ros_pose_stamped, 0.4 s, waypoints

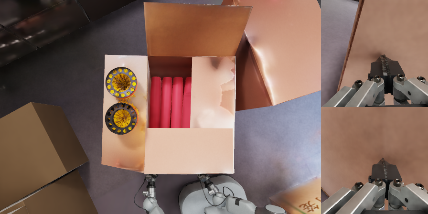R 345 79 387, 90 24 -37, 37 -88 31, 0. L 434 396 390, 89 -29 -36, -14 -91 40, 0. Camera 723 268 1794, 8 -2 -100, -24 -97 0
right_pose: {position: {x: 0.3455, y: 0.0793, z: 0.3872}, orientation: {x: 0.789, y: 0.248, z: 0.562, w: 0.022}}
right_gripper: {position: 0.0000}
left_pose: {position: {x: 0.4345, y: 0.3965, z: 0.3902}, orientation: {x: 0.823, y: 0.051, z: 0.527, w: 0.209}}
left_gripper: {position: 0.0000}

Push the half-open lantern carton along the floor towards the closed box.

right_pose: {position: {x: 0.3610, y: 0.0828, z: 0.3981}, orientation: {x: 0.790, y: 0.245, z: 0.562, w: 0.021}}
left_pose: {position: {x: 0.4513, y: 0.4023, z: 0.4043}, orientation: {x: 0.820, y: 0.050, z: 0.532, w: 0.205}}
